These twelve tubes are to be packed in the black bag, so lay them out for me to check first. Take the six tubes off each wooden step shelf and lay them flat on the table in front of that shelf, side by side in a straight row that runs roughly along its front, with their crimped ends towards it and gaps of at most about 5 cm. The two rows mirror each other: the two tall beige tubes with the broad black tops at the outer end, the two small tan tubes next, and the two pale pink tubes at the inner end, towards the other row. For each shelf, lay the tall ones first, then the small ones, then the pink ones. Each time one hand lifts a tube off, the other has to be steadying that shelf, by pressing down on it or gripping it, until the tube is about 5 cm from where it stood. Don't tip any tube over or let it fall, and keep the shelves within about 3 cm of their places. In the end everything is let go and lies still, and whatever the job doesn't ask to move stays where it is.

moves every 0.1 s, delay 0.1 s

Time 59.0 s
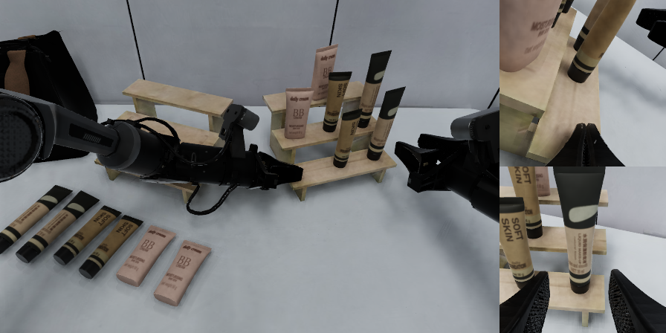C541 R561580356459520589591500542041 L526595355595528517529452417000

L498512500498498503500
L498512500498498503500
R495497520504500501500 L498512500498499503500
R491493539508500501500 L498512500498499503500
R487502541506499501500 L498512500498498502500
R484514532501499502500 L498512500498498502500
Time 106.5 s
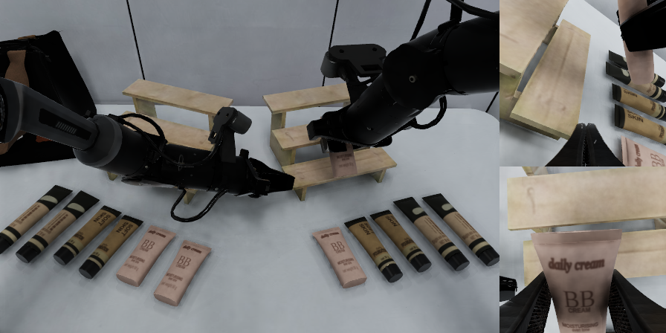C541 R533582353482584550597507524039 L520593347592535517534451420002

R474525455473498493490 L457461477511482513518
R474528454472496492490 L457466484513481516513
R477528450470496490490 L457470488512482519521
R481527446468496488490 L455472488511482520515
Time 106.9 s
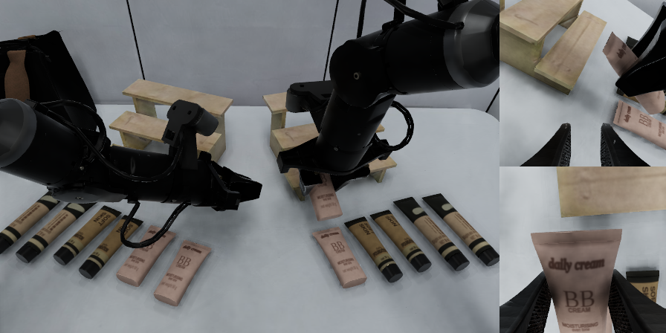C541 R524590337489597521597506524039 L504586338578550537557467425024

R484529450471495489490 L451473487508482522523
R485532456475495490490 L448474486506483522517
R490532471484497494490 L444472485501483521526
R494530484491498496490 L442470485497483520520
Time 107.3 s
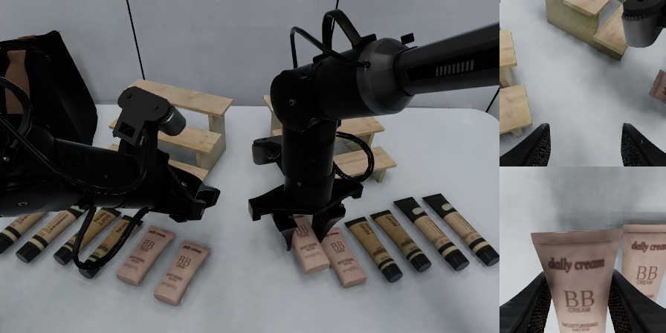C541 R518601320500599489596503527039 L485581333551567554577492437054

R498521494496499499490 L441468485491483515528
R499515499 L442469483487484512519
R498507502 L448476480483486506522
R499504502 L451482480481486502514
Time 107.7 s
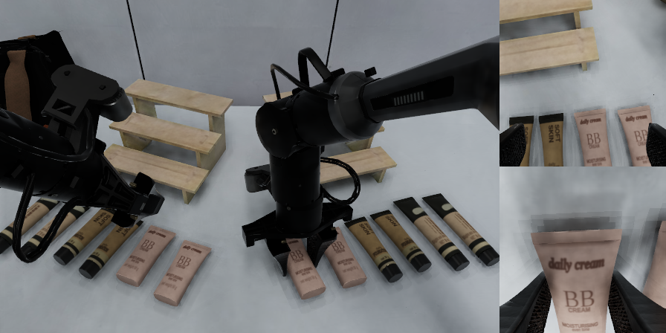C541 R518608317503598483596502528039 L464576326524583551588504452089

R500502501 L471486488489491499507
L490487496497496497500
L501485504503499496500
L504484508506499496500
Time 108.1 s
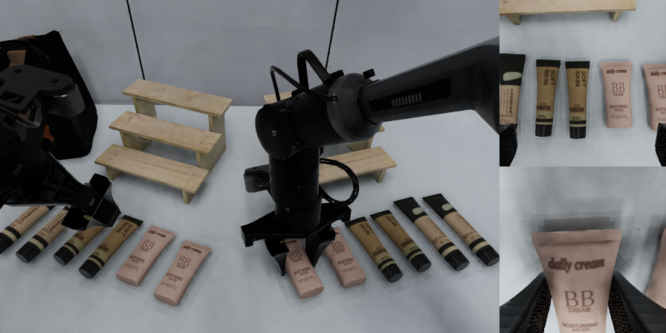C541 R517608317503599483596502529039 L453576320516592537592500461098

L504484508506499496500
L504484509506499496500
L503487508505499497500
L503492506504500498500
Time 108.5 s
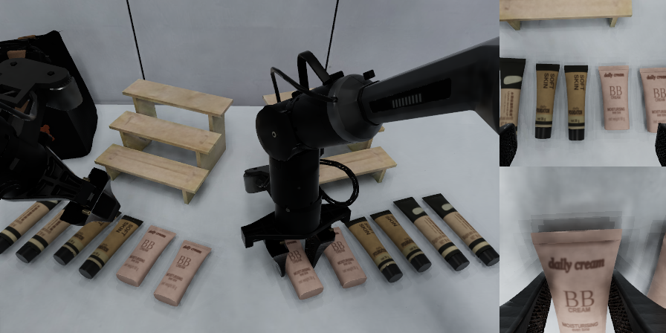C541 R517608317503599484596502529039 L453573321517590539592499461098

L502496504
L501498502
hold
hold
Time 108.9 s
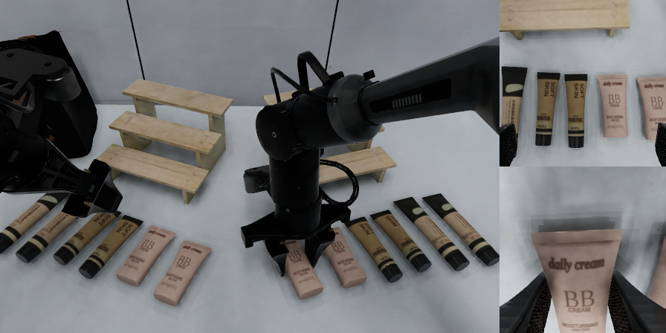C541 R517608317502599484596502529039 L454572322518589541592499461098

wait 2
R500499501500500500514
R500499500500500500509
R501488499500500499506
R502476498499500499500
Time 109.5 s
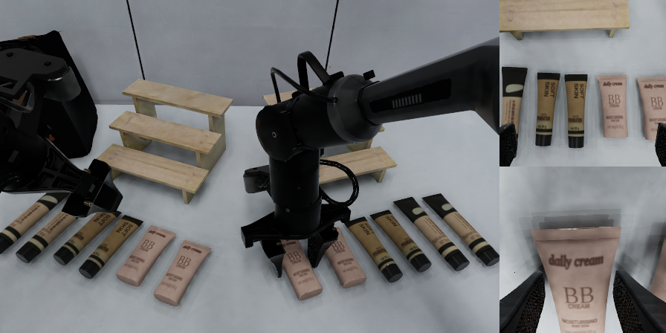C541 R517608317503599484596502529048 L454572322518589542592499461098

R507466500503500501505
R510460504507500503505
R519457510517499508516
R528457516525497511514
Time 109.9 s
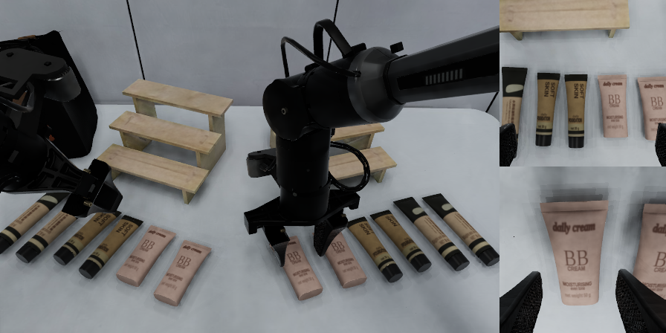C541 R520597316499599488596504529059 L454572322518589542592499461098

R535457518529497512520
R536456516530496511514
R537456512529497509518
R537457511529497508513
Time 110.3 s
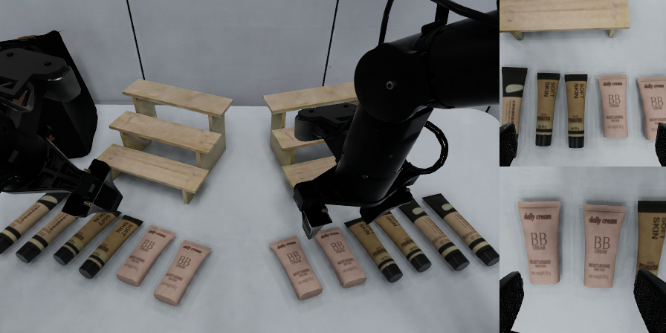C541 R530585320488598515594507533081 L454572322518589542592499461098

R536463507526498505515
R535468503522499502510
R522479502514499501505
R511488503508499500500
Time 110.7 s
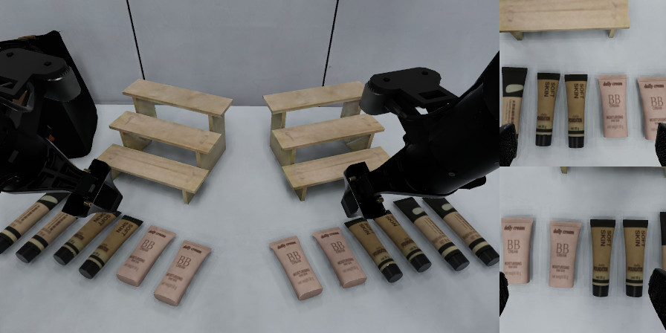C541 R541575321482590539593504536099 L454572322518589542592499461098

R503494503505499500500
R501495503503500500500
R501495503
R501495503
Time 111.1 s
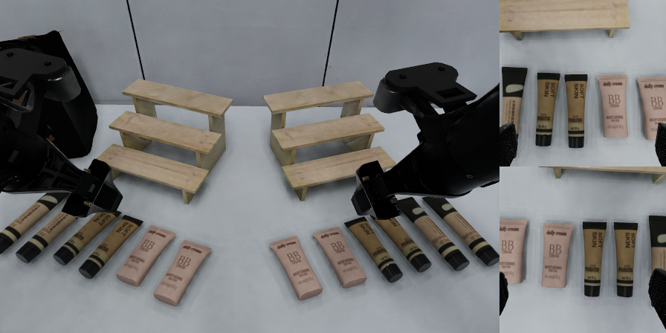C541 R543574321481589542593502536099 L454572322518589542592499461098

R500495503
R500496503
R500498502
R500498502
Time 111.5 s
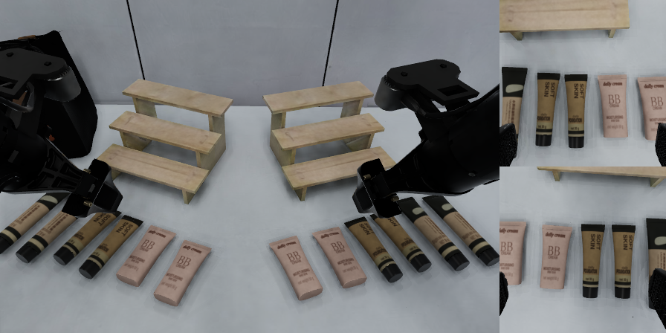C541 R543573322482588543593502537099 L454572322518589542592499461098

R500498501
hold
hold
hold
hold
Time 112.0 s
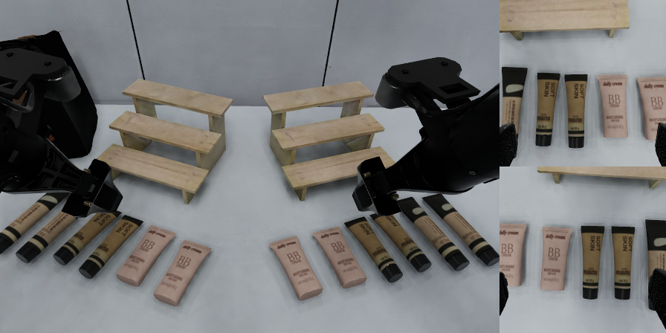C541 R543572322481588544593502536099 L454572322518589542592499461098

hold
hold
hold
hold
